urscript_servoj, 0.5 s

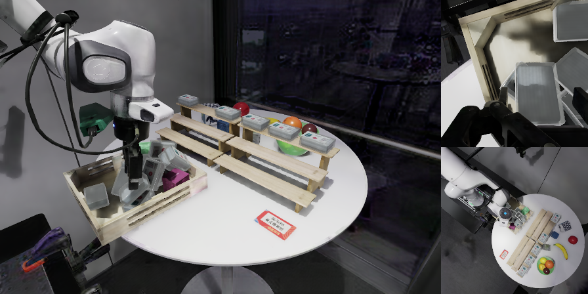R joints 4 -6 -2 -150 4 133 20, 377 25 89, -20 4 -98, 32 95 -2, 69. Camera 200 -490 453, 60 64 -49, 73 -69 -1
servoj([0.0655, -0.1065, -0.0262, -2.6167, 0.0679, 2.3170, 0.3456])
rq_move(44)

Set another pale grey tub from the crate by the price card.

servoj([0.0663, -0.0625, -0.0175, -2.6126, 0.0326, 2.3631, 0.3748])
rq_move(43)
